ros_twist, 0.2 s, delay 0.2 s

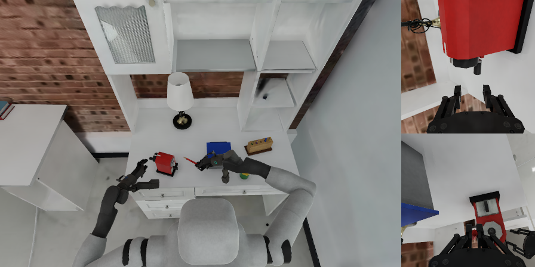R 449 22 108, 25 64 -73, -86 49 13, 7. L 449 298 127, 82 -27 -50, -48 15 -87, 34. Camera -96 25 1195, 57 -2 -82, -2 -100 1

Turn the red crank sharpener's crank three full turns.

right_twist: {linear: {x: -0.008, y: 0.014, z: -0.007}, angular: {x: -0.07, y: -0.06, z: 0.12}}
right_gripper: {position: 0.000}
left_twist: {linear: {x: 0.000, y: 0.000, z: 0.000}, angular: {x: 0.00, y: 0.00, z: 0.00}}
left_gripper: {position: 0.036}
